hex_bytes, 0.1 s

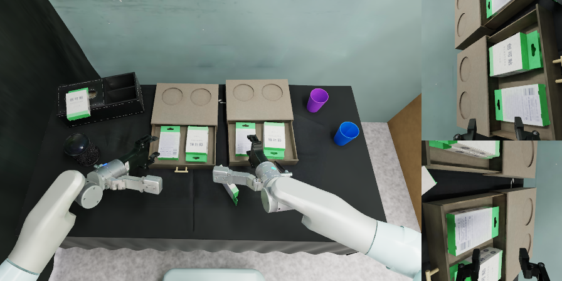R 111 797 368, -17 57 80, 1 -81 58, 49. L -193 787 362, 53 51 68, -2 81 -59, 49. Camera 916, -2 90 44, 100 2 0

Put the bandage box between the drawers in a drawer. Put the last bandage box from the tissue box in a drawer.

8008008008008008004B480180D7FE8008008004B3
